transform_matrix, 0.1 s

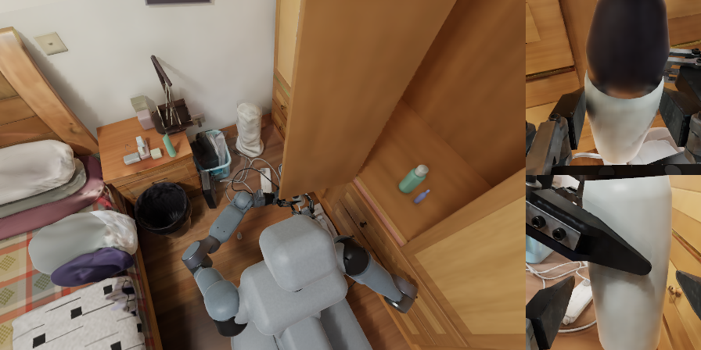R 408 -284 342, 99 -5 -12, -1 -94 34, 85. L 398 -279 379, -22 -96 -19, -97 24 -9, 54. Camera -100 143 1632, 47 -21 -86, -40 -92 0
right matrix: 0.126 -0.005 0.992 0.408 0.341 -0.939 -0.048 -0.284 0.932 0.344 -0.116 0.342; gripper: 0.085
left matrix: -0.133 -0.966 -0.223 0.398 -0.160 0.243 -0.957 -0.279 0.978 -0.092 -0.186 0.379; gripper: 0.054

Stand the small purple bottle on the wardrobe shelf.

right matrix: 0.127 -0.004 0.992 0.408 0.342 -0.939 -0.048 -0.284 0.931 0.345 -0.118 0.342; gripper: 0.043
left matrix: -0.134 -0.966 -0.222 0.398 -0.161 0.243 -0.957 -0.279 0.978 -0.093 -0.188 0.379; gripper: 0.014
